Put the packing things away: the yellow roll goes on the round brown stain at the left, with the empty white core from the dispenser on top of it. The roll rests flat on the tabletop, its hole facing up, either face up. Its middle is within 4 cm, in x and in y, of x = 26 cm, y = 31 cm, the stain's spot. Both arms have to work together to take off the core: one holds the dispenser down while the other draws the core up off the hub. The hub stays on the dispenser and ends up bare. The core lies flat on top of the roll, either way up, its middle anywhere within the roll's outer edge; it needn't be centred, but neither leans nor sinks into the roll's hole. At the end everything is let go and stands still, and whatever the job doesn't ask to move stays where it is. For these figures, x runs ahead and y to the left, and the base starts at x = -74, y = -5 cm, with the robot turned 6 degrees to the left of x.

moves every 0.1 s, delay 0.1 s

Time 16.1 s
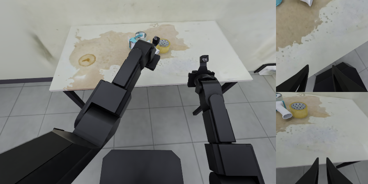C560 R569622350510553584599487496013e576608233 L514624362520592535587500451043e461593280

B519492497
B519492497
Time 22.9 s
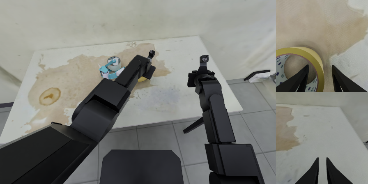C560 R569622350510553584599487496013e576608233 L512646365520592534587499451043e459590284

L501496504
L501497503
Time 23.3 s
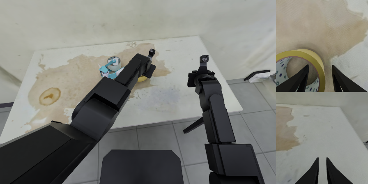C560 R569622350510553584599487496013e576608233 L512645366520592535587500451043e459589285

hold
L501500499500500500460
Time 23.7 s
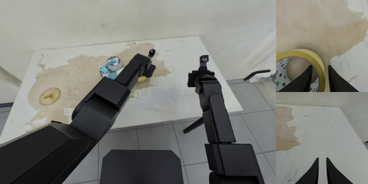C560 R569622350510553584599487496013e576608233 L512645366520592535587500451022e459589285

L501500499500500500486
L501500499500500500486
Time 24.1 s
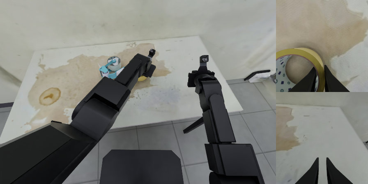C560 R569622350510553584599487496013e576608233 L513645366520592534587499451014e459589285

L496480502
L494461506
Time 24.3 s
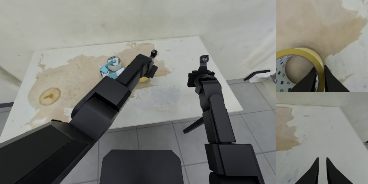C560 R569622350510553584599487496013e576608233 L514644365519592533586500450014e459589286

L498447505
L499440506504496497490
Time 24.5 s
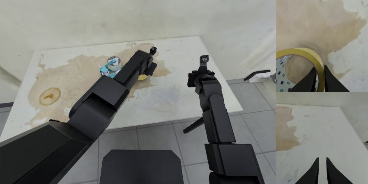C560 R569622350510553584599487496013e576608233 L512638365517593532587501450014e457589286

L497441505504493496490
L482456503503492497490e481498502
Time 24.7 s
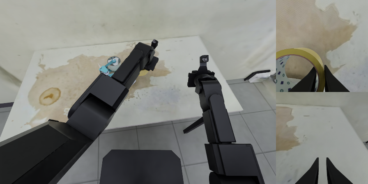C560 R569622350510553584599487496013e576608233 L513628364517593533588501452014e456589286

L468469501503492498490e471499499
L446487497502491500490
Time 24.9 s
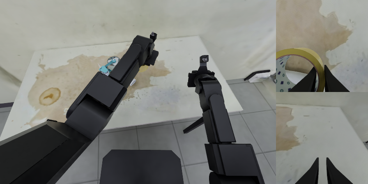C560 R569622350510553584599487496013e576608233 L510620365517592535591500458014e454588286

L439496492502489499490
L434505485500487498490
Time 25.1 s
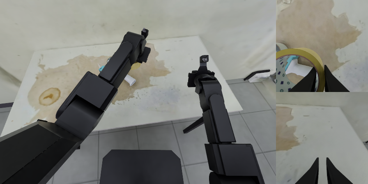C560 R569622350510553584599487496013e576608233 L499617365513592538593502463014e446589285

L429509483499486498490
L427504486500486498490
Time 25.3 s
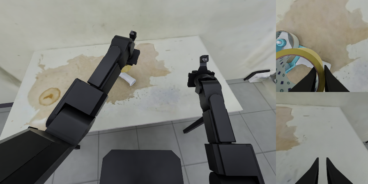C560 R569622350510553584599487496013e576608233 L486619363510592538596502471014e439592280

L427501487501487498490e453501474
L428502486501487498490e454498474
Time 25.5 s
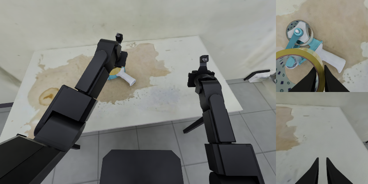C560 R569622350510553584599487496013e576608233 L472620360507592539598501480014e431593275

L425504486500487500490
L428504485500486498490
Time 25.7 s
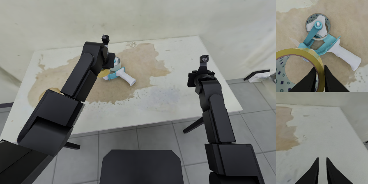C560 R569622350510553584599487496013e576608233 L458621358503592540599502488014e422592270

L429504485500486499490
R490500501500497501500 L427504484500486499490
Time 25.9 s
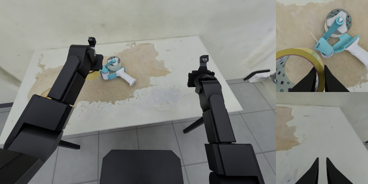C560 R569622350510553584599487496013e576608233 L445622356500592540600501497014e416592265

R480501502500495501500 L426504485500486499490
R462501504500490502500 L425504485500486499490e465486476
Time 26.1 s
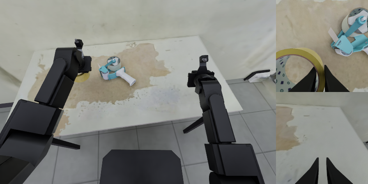C560 R568622350509553584599487498013e576608234 L431622354497592540600501506014e410591261

R448501506500487504500 L425506485500486499490e466484478
R433500508501484505500 L421508483499485501490
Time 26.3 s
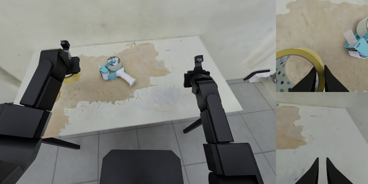C560 R561622351503553585599487505013e575608235 L418622352494591541599500514014e404589257

R426504509500481505500 L423509482498485499490
R423507508499480505500 L435514483498487499490
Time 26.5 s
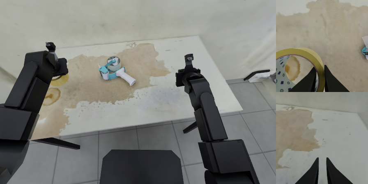C560 R548621353491551585598489517013e573608237 L404623350490591541597500522014e399586254

R426506508499481504500 L442518485498488500490
R425506508499481505500 L461533487498489499490
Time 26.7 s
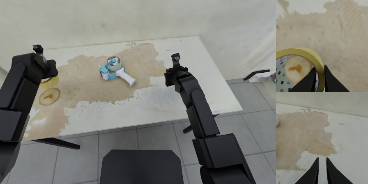C560 R533622355478551583595492530013e570608242 L392625348487591540595501530014e396584251

R424506507499481505500 L472544489498489498490
R425507507499481504500 L483544489497492498490
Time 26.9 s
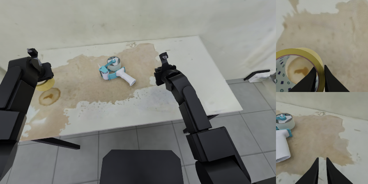C560 R519622356466550580590494543013e567607247 L385630348483590540593502536014e396584251

R426507507499481504500 L493539491497495497490
R435508506498484504500 L497525494499497498490
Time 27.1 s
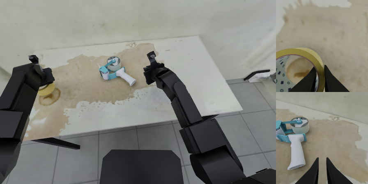C560 R505623358454548575584496554013e563606253 L382638346482591538592502539014e397585251

R443508505498486503500e487486535 L497516496
R459508502498490502500e494488528 L498511497
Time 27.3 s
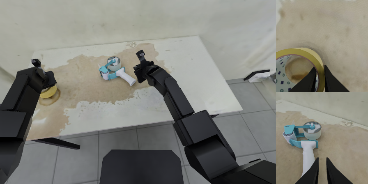C560 R492623359445546569578498563013e560604260 L382642346482591537592502540014e398586251

R473508501498493499500 L499510497
R488506500498497500500 L500506497
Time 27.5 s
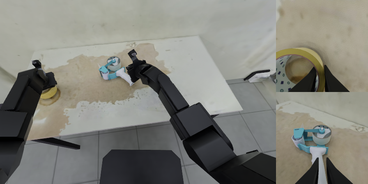C560 R485624360440546565573498568013e559601265 L381644345482591537592502540014e398586251

R492504499 L501504498
R495501498 L501502498
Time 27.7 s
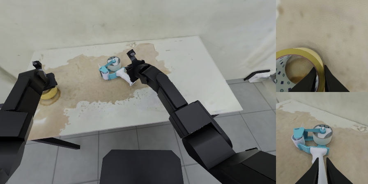C560 R484625360440547564572499569013e559601267 L381645345482591537591502540014e398586252

R495501499 L501502498
R495500499 L501502499
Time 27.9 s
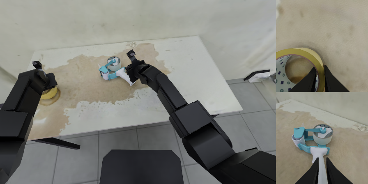C560 R484625360440547564572499569013e559601267 L381645345482591537591502540014e398586252

R495500499
R496499499
